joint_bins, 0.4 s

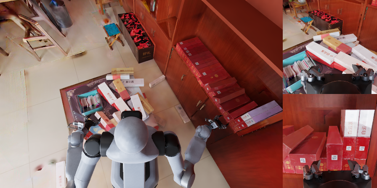R joints -93 70 75 107 45 -18 30, 247 -774 146, 41 -87 -27, -90 -43 1, 74. L joints 121 -70 -70 -136 -28 30 28, 298 322 130, 78 -24 -58, -28 -96 2, 90. Camera -168 -24 1360, 48 -3 -88, -2 -100 2

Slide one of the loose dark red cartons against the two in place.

139 114 130 112 132 125 126 207 128 128 128 128 128 128 128 255
